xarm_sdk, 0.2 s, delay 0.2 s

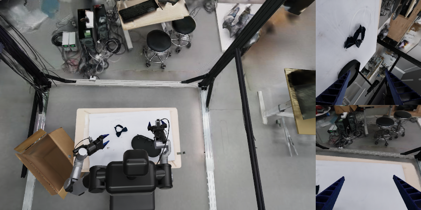R 449 -217 241, 83 13 -55, 15 -99 -1, 103. L 322 199 165, 57 -66 -49, 63 -3 78, 75. Camera 13 8 2152, 29 -13 -95, -4 -99 12
right.set_servo_cartesian([448.6, -216.9, 240.8, -178.5, -56.9, 7.2])
right.set_gripper_position(850)
left.set_servo_cartesian([321.6, 198.9, 165.5, 122.1, 23.2, 55.1])
left.set_gripper_position(617)

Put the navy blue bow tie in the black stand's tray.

left.set_servo_cartesian([356.6, 165.5, 127.1, 144.7, 43.3, 78.3])
left.set_gripper_position(486)
